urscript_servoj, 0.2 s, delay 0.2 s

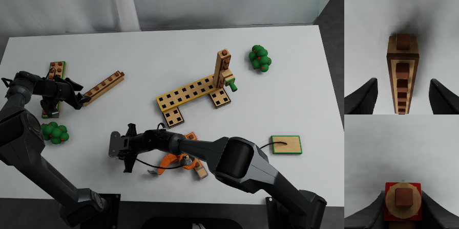R joints 64 136 -93 56 19 -76, 193 252 39, 0 70 -71, 100 -1 0, 31. L joints 30 121 -82 -35 57 -78, 409 410 57, 32 -38 -87, 77 64 0, 55. Camera -2 -2 869, 37 8 -93, 2 -100 -8
servoj([1.1182, 2.3695, -1.6300, 0.9849, 0.3364, -1.3191]) # right
rq_move(176) # right
servoj([0.5190, 2.1090, -1.4281, -0.6127, 0.9995, -1.3649]) # left
rq_move(116) # left

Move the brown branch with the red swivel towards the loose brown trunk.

servoj([1.1203, 2.3936, -1.6248, 1.0517, 0.3219, -1.3887]) # right
rq_move(255) # right
rq_move(120) # left
